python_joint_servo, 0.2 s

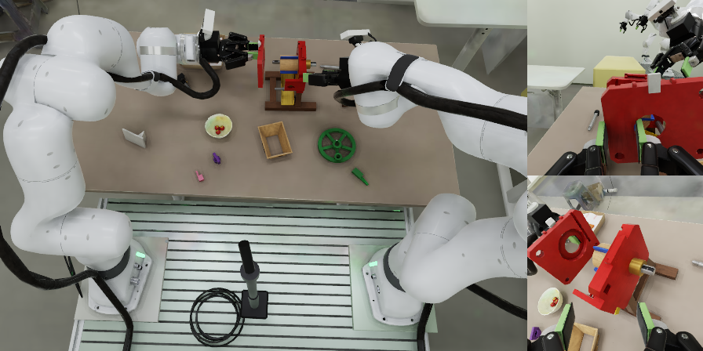R joints 63 -26 -30 -150 80 173 -66, 467 -141 193, 48 65 -59, 50 -76 -43, 73. L joints -2 27 -12 -112 -97 101 133, 571 21 161, -1 -100 4, -99 1 16, 36. Camera -204 -17 1076, 38 0 -92, 4 -100 1
right.servo_j([1.094, -0.446, -0.524, -2.612, 1.388, 3.018, -1.155])
right.gripper.move(0.073)
left.servo_j([-0.036, 0.464, -0.212, -1.957, -1.699, 1.759, 2.323])
left.gripper.move(0.036)

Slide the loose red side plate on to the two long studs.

right.servo_j([1.094, -0.448, -0.524, -2.614, 1.387, 3.016, -1.153])
right.gripper.move(0.072)
left.servo_j([-0.046, 0.476, -0.211, -1.963, -1.718, 1.790, 2.434])
left.gripper.move(0.000)
